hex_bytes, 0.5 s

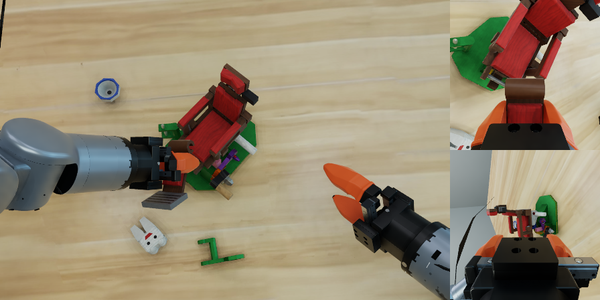R 144 512 110, -54 54 64, 35 84 -42, 63. L -66 571 158, 52 82 23, 85 -50 -16, 36. Camera 756, 0 95 30, 100 0 0

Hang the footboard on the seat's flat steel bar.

8008008008008008004C57D17208949E0746B28C10
